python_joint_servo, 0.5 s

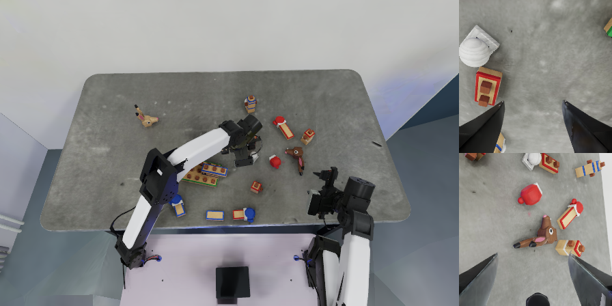R joints -18 33 33 -47 -29 -95, 213 -284 153, 70 28 -66, 71 -15 69, 65. L joints -47 131 114 -55 -18 127, 399 -41 76, 40 -2 -92, -14 99 -8, 54. Camera -90 -9 918, 48 0 -88, 0 -100 0
right.servo_j([-0.318, 0.569, 0.573, -0.817, -0.508, -1.666])
right.gripper.move(0.065)
left.servo_j([-0.822, 2.291, 1.993, -0.956, -0.319, 2.217])
left.gripper.move(0.054)

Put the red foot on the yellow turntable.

left.servo_j([-0.861, 2.397, 2.088, -0.866, -0.352, 2.438])
